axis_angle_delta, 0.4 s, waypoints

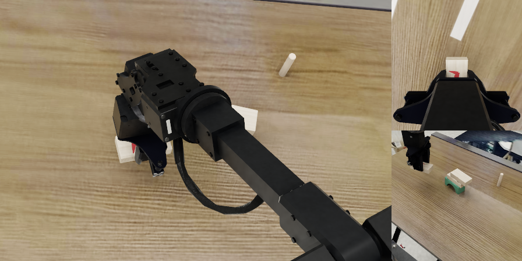R 272 133 71, 0 1 -100, 97 22 0, 27. Camera -1 197 729, 39 -17 -90, -4 -99 16

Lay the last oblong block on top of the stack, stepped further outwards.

position: 2.4 -7.7 2.1; rotation: 0.01 -0.02 -1.00 15.1; gripper: 1.6
